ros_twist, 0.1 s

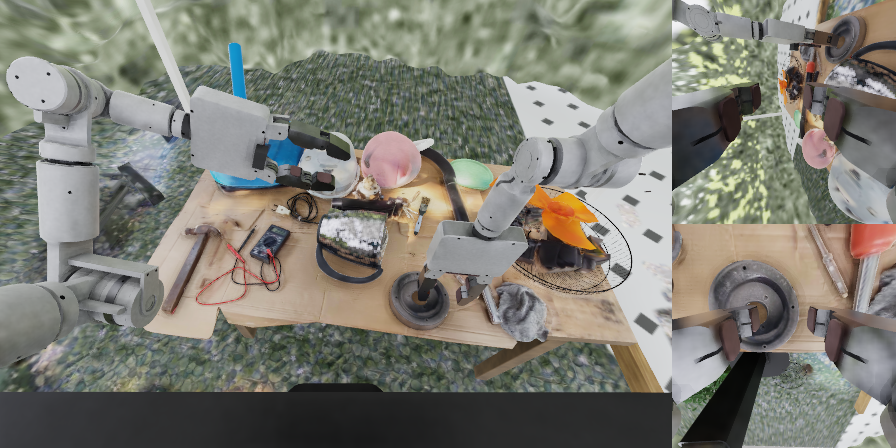R 381 -275 750, 0 -1 -100, -16 -99 1, 86. L 530 -4 1052, 0 -94 -34, 0 34 -94, 77. Base. Head 0 52. Camera 62 -2 1461, 62 0 -79, 0 -100 0

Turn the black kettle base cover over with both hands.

right_twist: {linear: {x: 0.002, y: 0.000, z: -0.005}, angular: {x: 0.00, y: 0.00, z: 0.00}}
right_gripper: {position: 0.086}
left_twist: {linear: {x: 0.000, y: 0.000, z: 0.000}, angular: {x: 0.00, y: 0.00, z: 0.00}}
left_gripper: {position: 0.082}
cmd_vel: {linear: {x: 0.000, y: 0.000}, angular: {z: 0.00}}
head: {pan: 0.00, tilt: 0.00}
